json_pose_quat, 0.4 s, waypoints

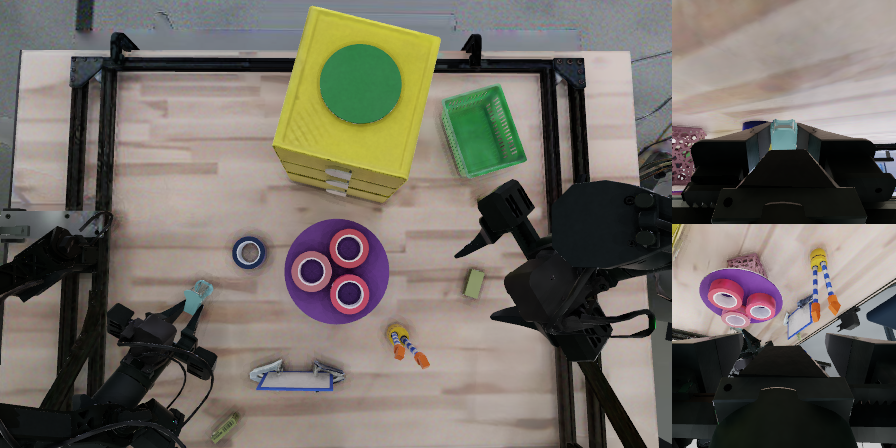R -34 -177 265, -29 53 -80, -87 -49 -1, 78. L -94 248 38, 66 -35 -66, 46 89 -1, 22. Camera 1 3 699, 8 -2 -100, 0 -100 2
{"right": {"position": [-0.034, -0.177, 0.265], "rotation": [0.165, -0.821, 0.476, 0.270], "gripper": 0.078}, "left": {"position": [-0.094, 0.248, 0.038], "rotation": [0.397, 0.212, 0.887, -0.100], "gripper": 0.022}}

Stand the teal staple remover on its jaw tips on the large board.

{"right": {"gripper": 0.079}, "left": {"position": [-0.094, 0.248, 0.045], "rotation": [0.397, 0.212, 0.887, -0.101], "gripper": 0.005}}
